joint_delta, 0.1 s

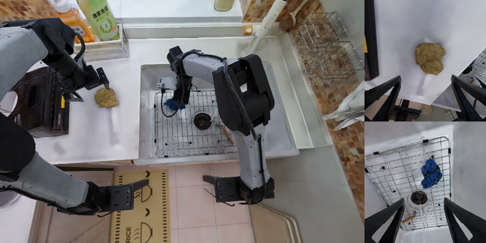R joints 25 136 98 -49 -5 -54, 406 -47 -45, 2 9 -100, 98 -18 0, 77. L joints 4 112 91 -69 0 -22, 368 276 89, 0 -1 -100, 45 -90 1, 98. Camera 77 -12 583, 31 -5 -95, -7 -100 3

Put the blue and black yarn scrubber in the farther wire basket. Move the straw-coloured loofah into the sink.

R527644654478494407499 L497507496505496495500
